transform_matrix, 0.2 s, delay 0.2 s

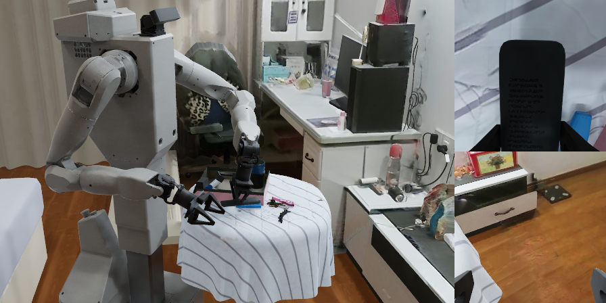R 439 -254 118, 93 -2 -36, -2 -100 0, 89. L 425 4 61, -17 -10 -98, -53 85 0, 43. Camera 964 -1594 876, -32 88 -34, 94 34 0
right matrix: 0.364 -0.024 0.931 0.439 -0.011 -1.000 -0.021 -0.254 0.931 -0.003 -0.365 0.118; gripper: 0.089
left matrix: -0.828 -0.534 -0.170 0.425 -0.525 0.845 -0.102 0.004 0.199 0.005 -0.980 0.061; gripper: 0.043

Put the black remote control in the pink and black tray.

right matrix: 0.363 -0.023 0.931 0.439 -0.010 -1.000 -0.021 -0.254 0.932 -0.002 -0.364 0.118
left matrix: -0.827 -0.542 -0.149 0.433 -0.533 0.840 -0.102 0.006 0.181 -0.005 -0.984 0.090; gripper: 0.000
